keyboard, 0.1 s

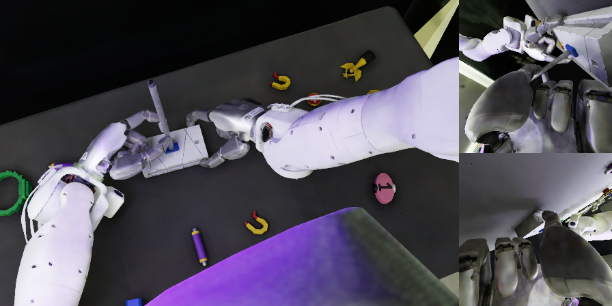R -55 774 335, -62 76 -18, 28 0 -96, 69, tips -38 -56 204, -37 -138 202, -14 -76 99, 6 -79 90, 22 -88 79. L -115 688 320, 94 25 25, -26 0 97, 8, tips -39 88 192, -37 102 190, -18 73 100, 1 74 93, 22 80 85. Camera 789, 0 93 38, 100 0 0

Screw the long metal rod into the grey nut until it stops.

R> x43 L> x8
